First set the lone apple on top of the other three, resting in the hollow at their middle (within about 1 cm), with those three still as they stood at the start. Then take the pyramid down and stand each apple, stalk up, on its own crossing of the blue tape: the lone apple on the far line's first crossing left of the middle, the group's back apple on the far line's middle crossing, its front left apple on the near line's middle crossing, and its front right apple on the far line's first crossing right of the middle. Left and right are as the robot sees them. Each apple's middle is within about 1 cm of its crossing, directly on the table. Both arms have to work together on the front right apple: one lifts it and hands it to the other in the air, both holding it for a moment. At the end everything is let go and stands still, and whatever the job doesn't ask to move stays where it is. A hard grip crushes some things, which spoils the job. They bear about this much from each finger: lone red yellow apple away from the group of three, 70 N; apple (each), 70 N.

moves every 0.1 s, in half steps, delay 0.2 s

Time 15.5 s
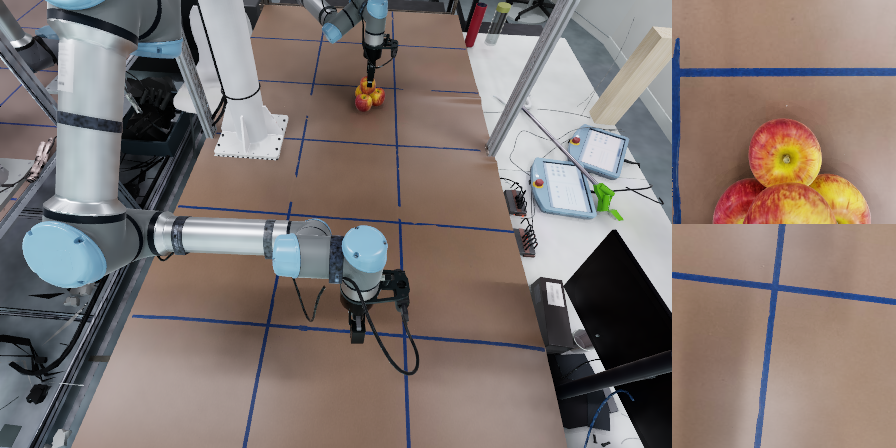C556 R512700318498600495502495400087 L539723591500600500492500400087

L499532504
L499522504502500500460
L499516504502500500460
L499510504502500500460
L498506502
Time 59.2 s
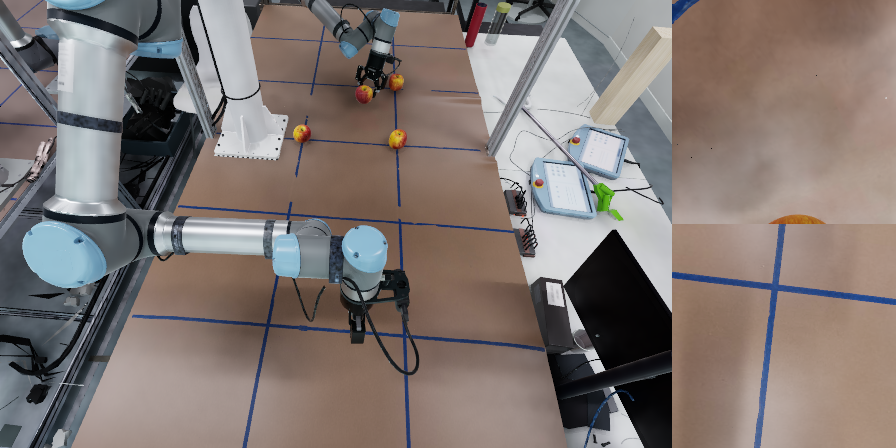C556 R512700318498600495502495400087 L535732584476591466582500443071

L500496500
hold
hold
hold
hold
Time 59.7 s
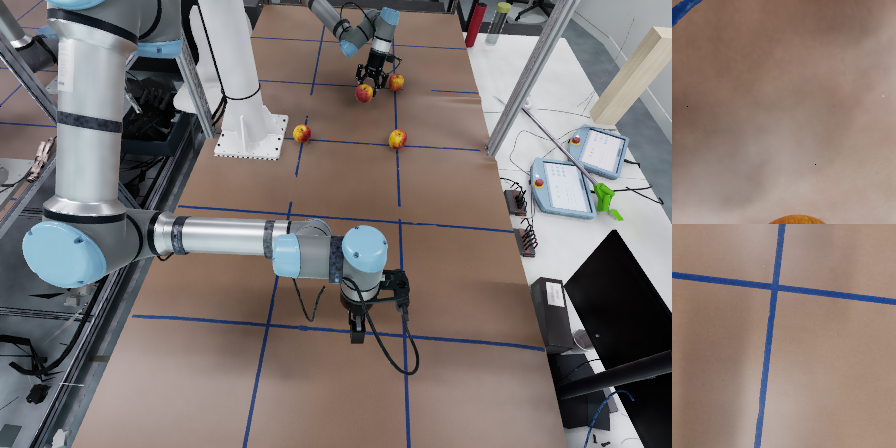C556 R512700318498600495502495400087 L535732584476591466582500443071

hold
L503500479
L513500424
L523494344
L527484253
L521484282
L515468230
L505472296
L495454253
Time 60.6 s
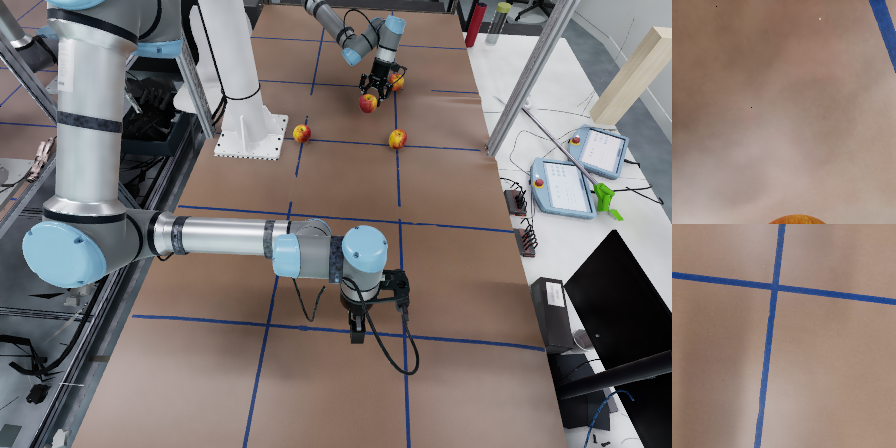C556 R512700318498600495502495400087 L539730558476591466582500443071

L484436228
L482446276
L474436279
L474446326
L480460375
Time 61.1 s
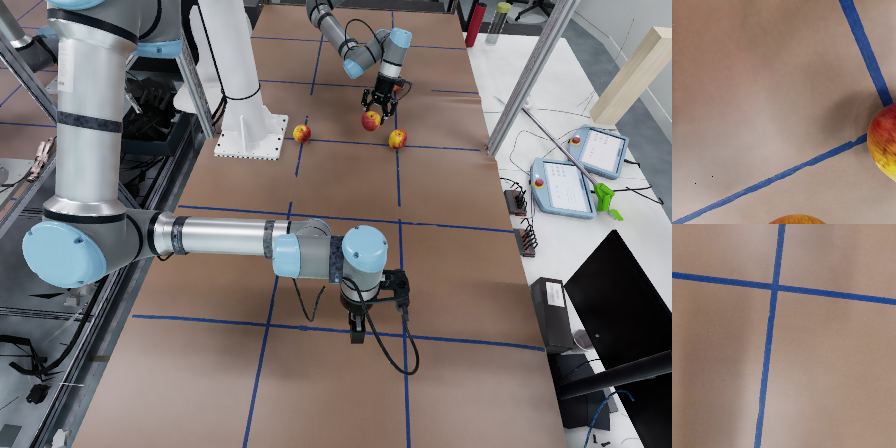C556 R512700318498600495502495400087 L539723525476591466582500443071

L486474419
L490486455
L493494477
L495498489
L497498494
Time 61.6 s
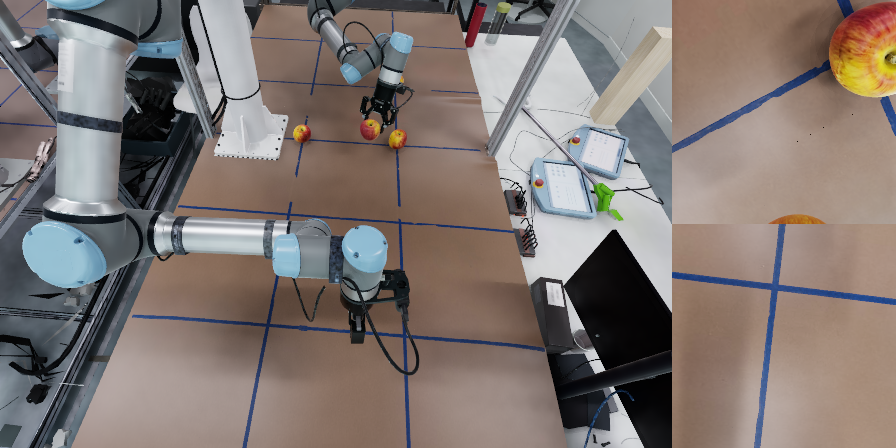C556 R512700318498600495502495400087 L536718507476591466582500443071

L498500498
hold
hold
hold
hold
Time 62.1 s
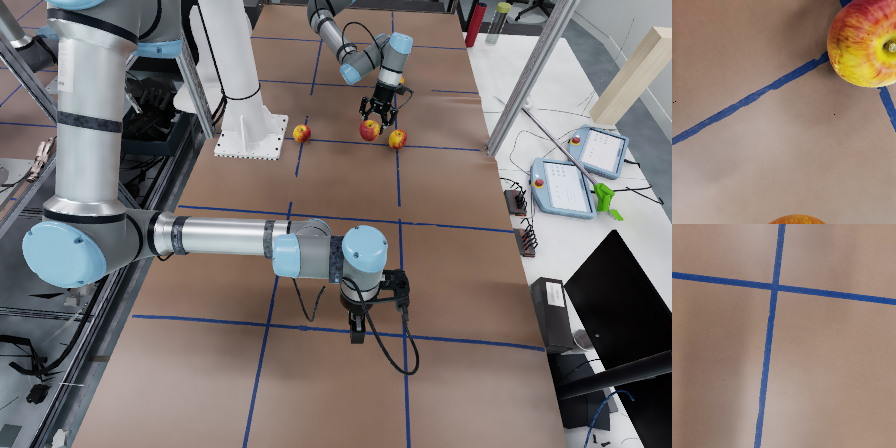C556 R512700318498600495502495400087 L536718506476591466582500443071

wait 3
R511502511498496500500
R541506541496486497500
R586512592491470493500
R635520664488452485500
R676532748487436479500
R646528718490446481500
R653538791495436474500
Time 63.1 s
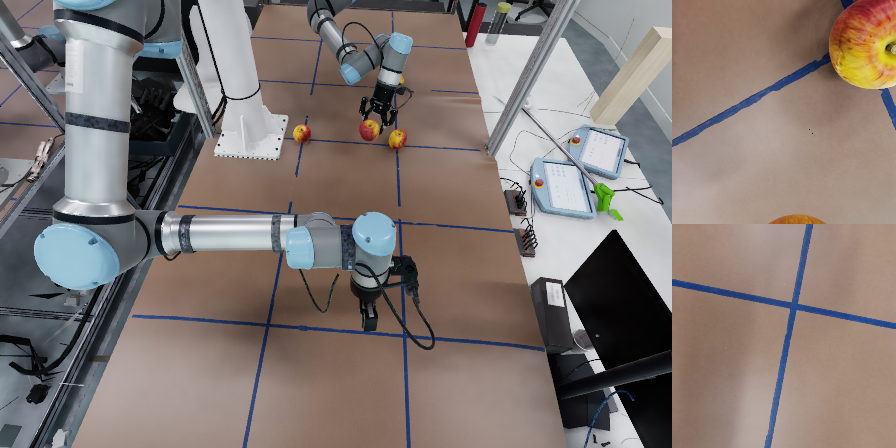C556 R523702330503600491516491402087 L536718507476591466582500443071

R607528726498452480500
R610536813505440473500
R577528748505454479500
R571534844513442474500
R546524772512456480500
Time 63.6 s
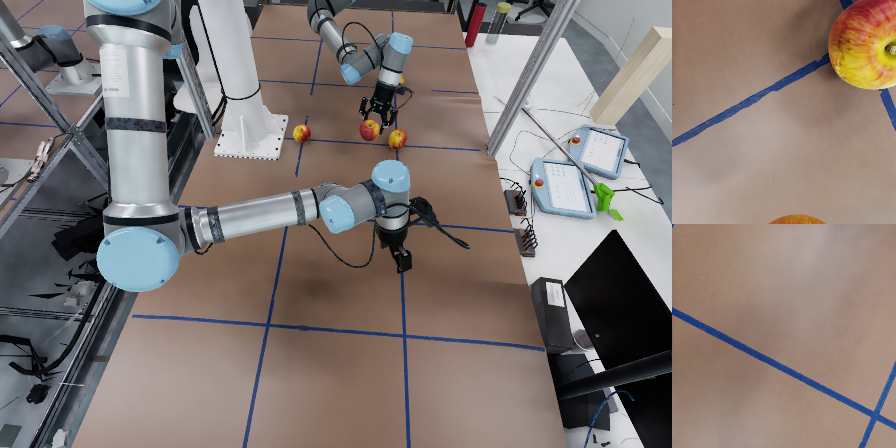C556 R543707370517598492543485411087 L536718507476591466582500443071

R530518706510468485500
R512516787520458479500
R504512725516468484500
R477510835530456478500
R475504767524466483500
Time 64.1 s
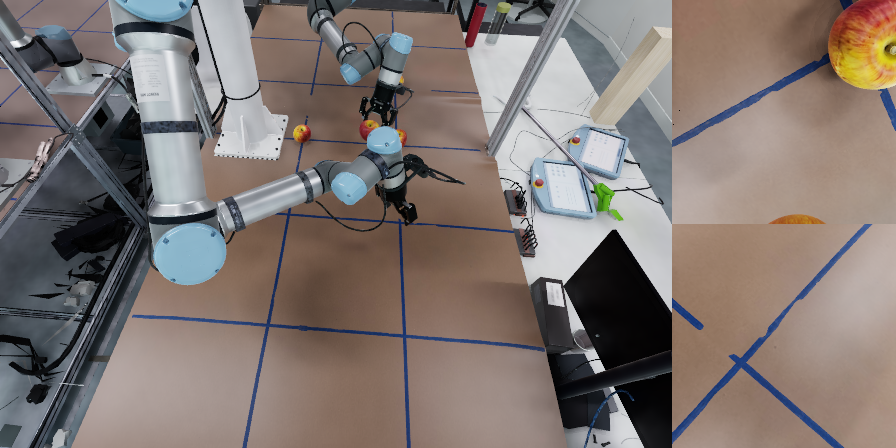C556 R549711405527596502558485420087 L536718507476591466582500443071

R475502705521474487500
R448492762531468486500
R455492703525476491500
R422482776535468488500
R434482716529476490500
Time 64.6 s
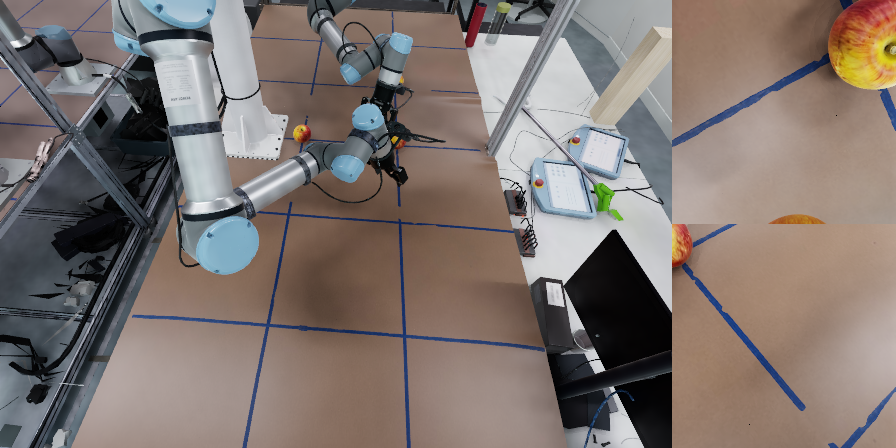C556 R545712447533592520571489431087 L536718507476591466582500443071

R410472747535474492500
R403466738535476492500
R420470685530482494500
R432472648524486497500
R455482592516490498500
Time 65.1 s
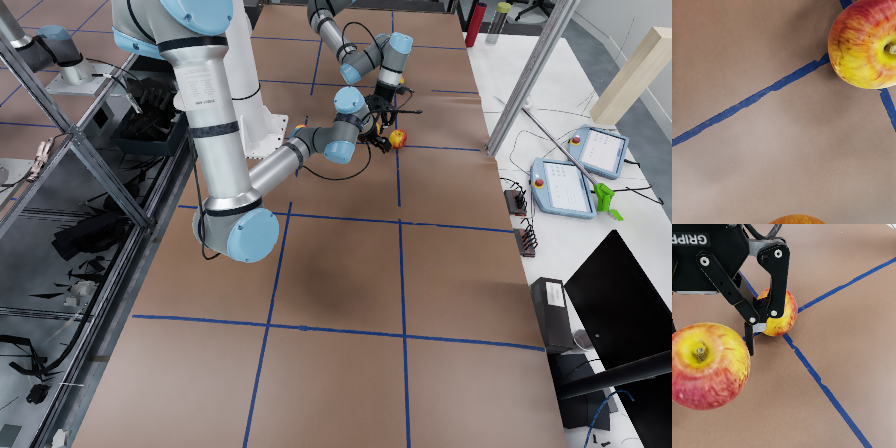C556 R533708483534585540580497440087 L536718507476591466582500443071

R473488556510494499500
R486492530506496499500
R492496515
R497496508
R499498506
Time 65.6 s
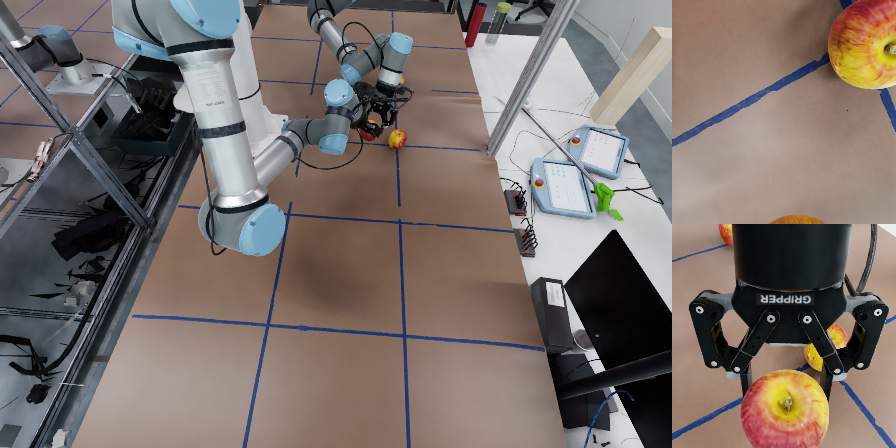C556 R528706494533582547582500443087 L536718507476591466582500443071

R499498504
hold
hold
hold
hold
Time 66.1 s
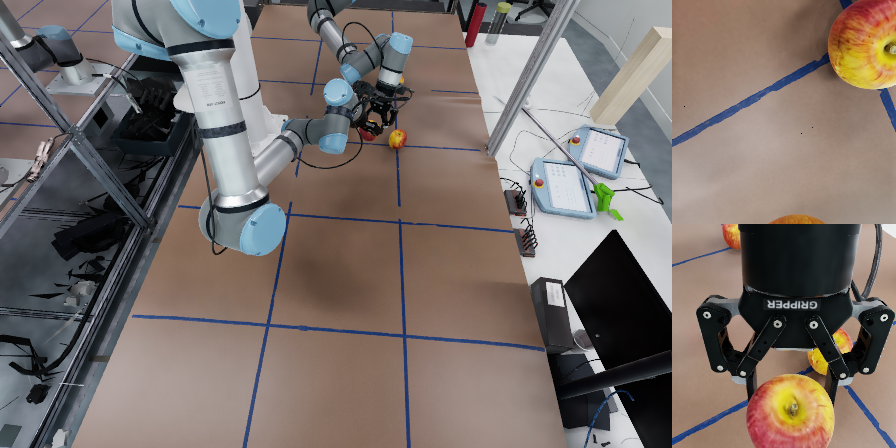C556 R528706495532582547582500443087 L536718507476591466582500443071

R504510503
R507520509
R510528513
R512532515
R512532515
R510530515
R510526513
R507524511
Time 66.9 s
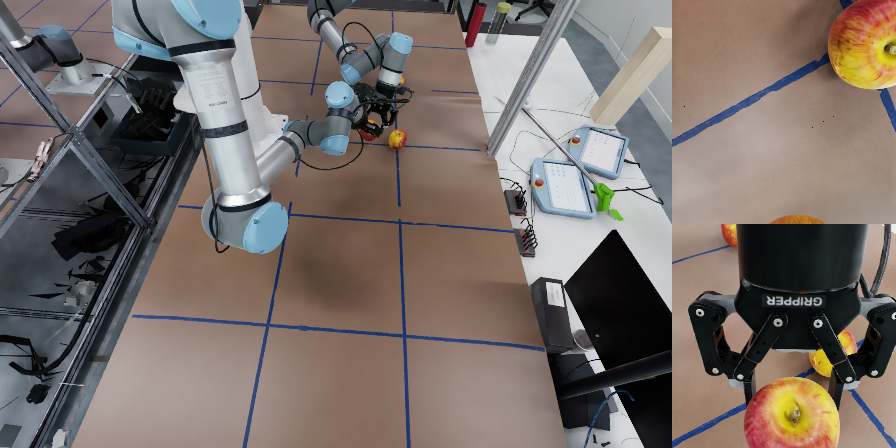C556 R529710497532582547582500443087 L536718507476591466582500443071

R507522511
R507522509
R507520509
R507518507
R507518507
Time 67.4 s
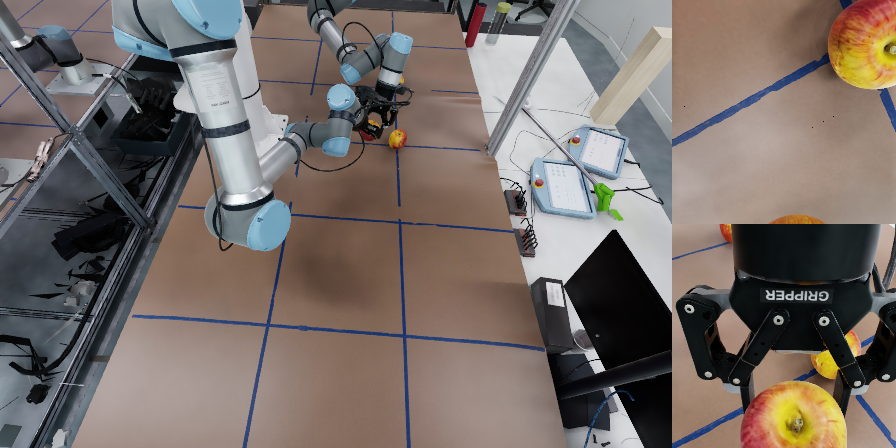C556 R530713499532582547582500443087 L536718507476591466582500443071

R505516505
R505514505
R505514505
R504512503
R504512503
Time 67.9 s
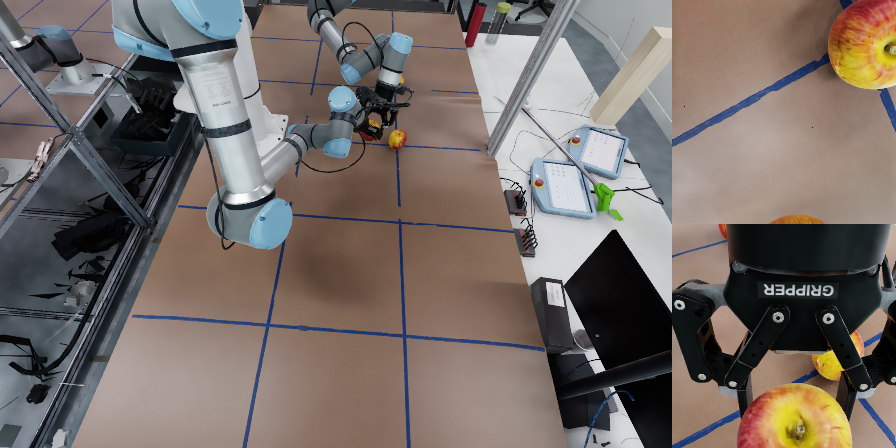C556 R531715500532582547582500443087 L536718507476591466582500443071

R504510503
R504510503
R502508504
R502508504
R502508502
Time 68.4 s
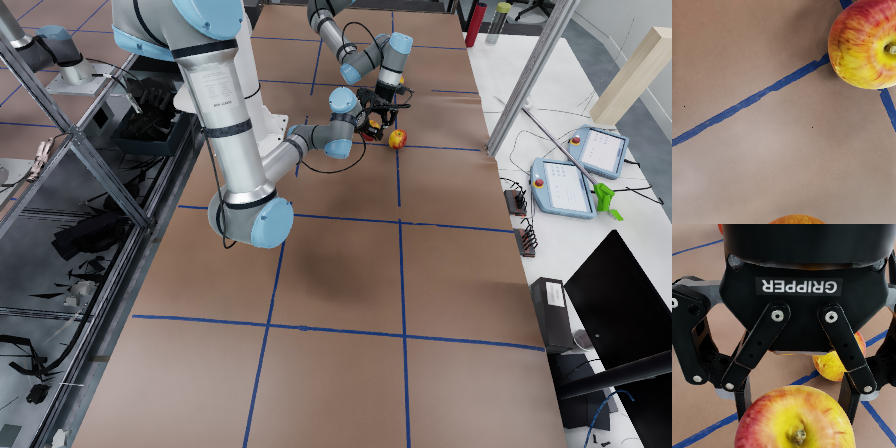C556 R531717501532582547582500443087 L536718507476591466582500443071

R502510502
R504510501
R504510503
R504510503
R502508502
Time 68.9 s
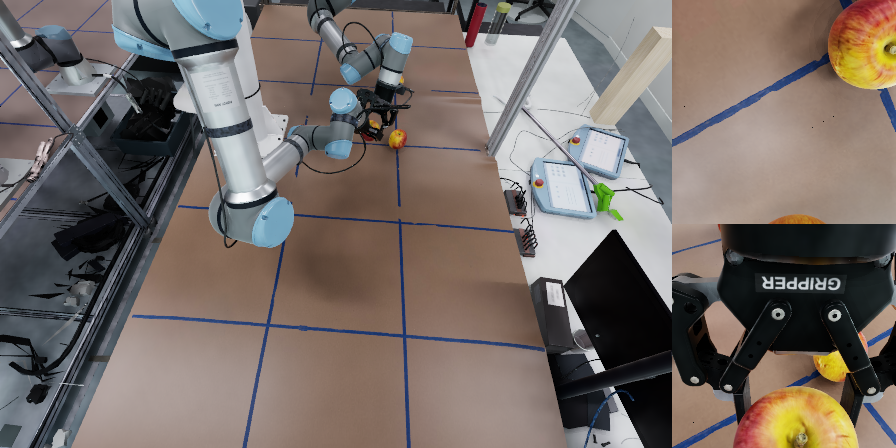C556 R532718501532582547582500443087 L536718507476591466582500443071

R502506502500500500460
R502504500500500500460
R502504500500500500460
hold
R500502500498500500460
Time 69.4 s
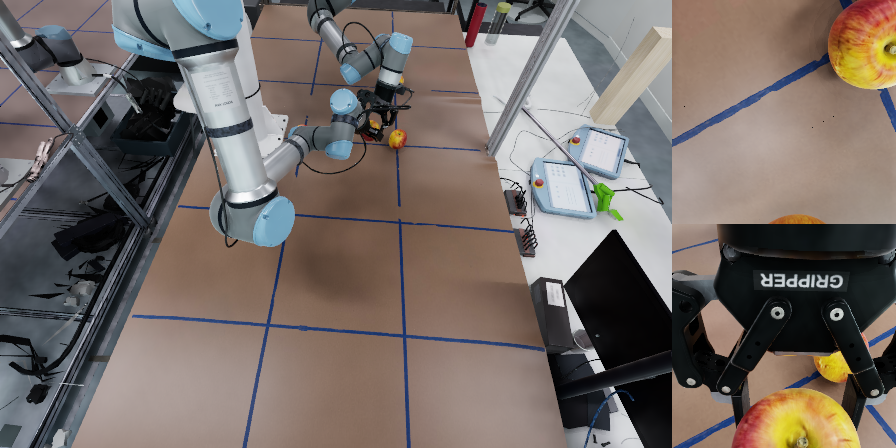C556 R532718502532582548582500443078 L536718507476591466582500443071

R502502498498502500460
R502502498498502500460
R501502496498502500460
R501502496
R501502496
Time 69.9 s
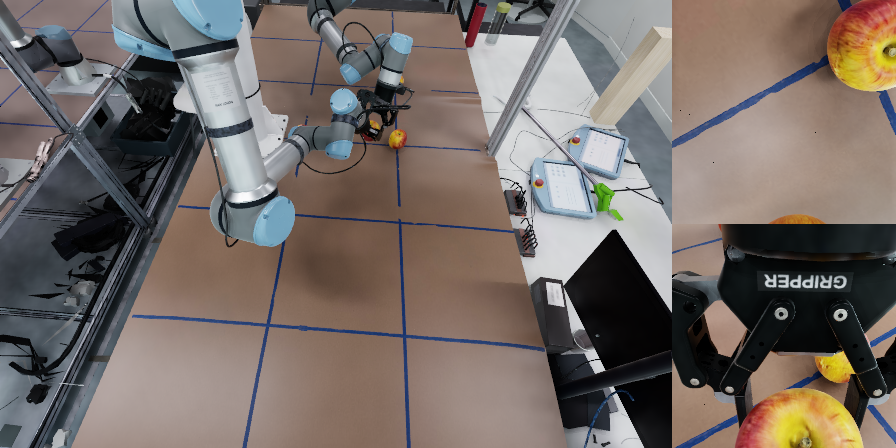C556 R532718502532582547582500443073 L536718507476591466582500443071

R501502496
R502502498
R502502498
R502502498
R501502496
R501502496
R501500496
R501500496
R501500496
R501500496
R502502498
R502502498
R502502498
R502502498
R502500498
R502500498
R502500498
R502500498 L498498498498500502517
R501500496 L498498498498500502517
R502500498 L498498498498500502517
R502500498 L498498498500500500517
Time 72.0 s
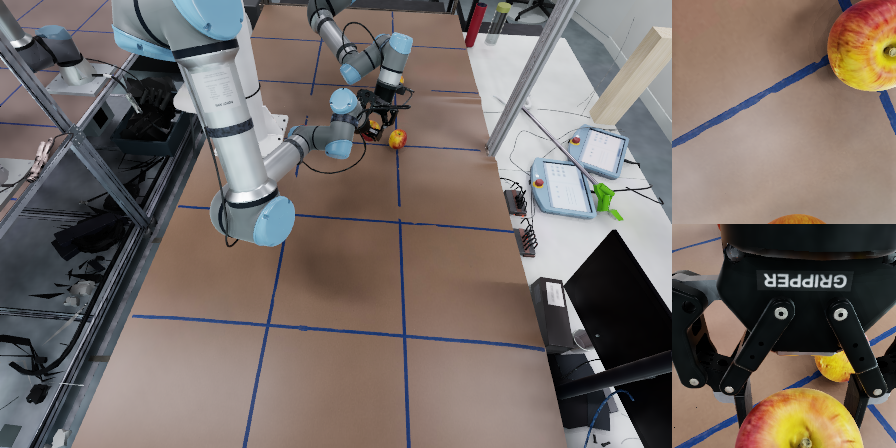C556 R532719502532582547582500443073 L536718507476591466582500443071

L500498498500500500514
hold
hold
hold
hold
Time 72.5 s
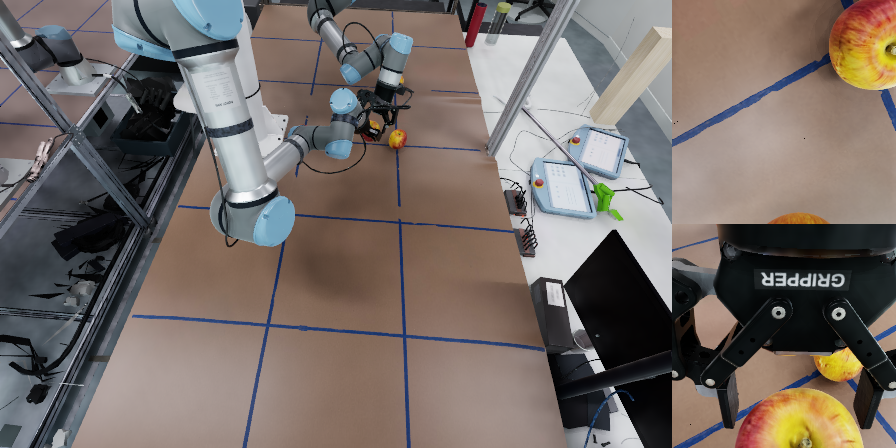C556 R532719502532582547582500443073 L536717506476591466582500443087

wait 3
L502490504
L505478509
L508468513
L512462519
L513460523
L510470519
L510470519
L512470519
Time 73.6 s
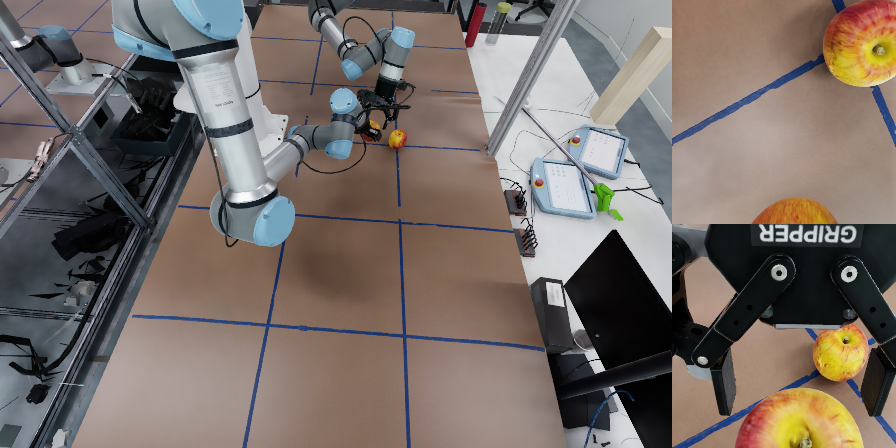C556 R532719502533582547582500443073 L537712508476591465582500443087

L513466521
L515462522
L515460522
L510470519
L508480515
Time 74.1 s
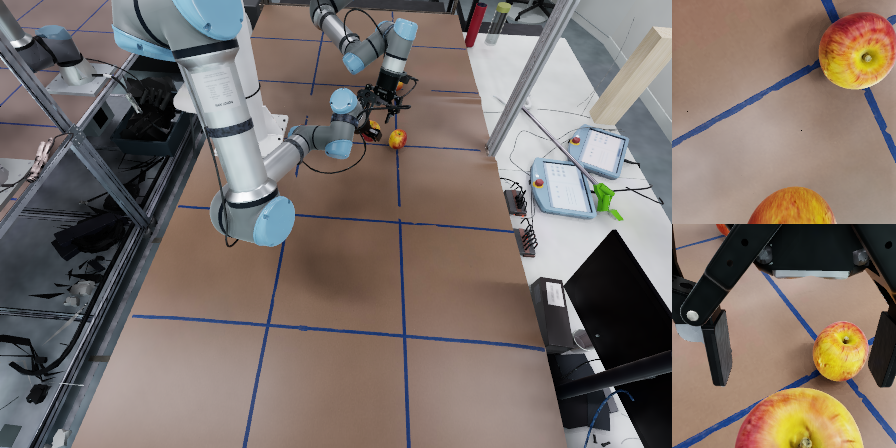C556 R532719502533582547582500443073 L538706510476591465582500443087

L505490511
L503496510
L503500508
L503502506
L502502504
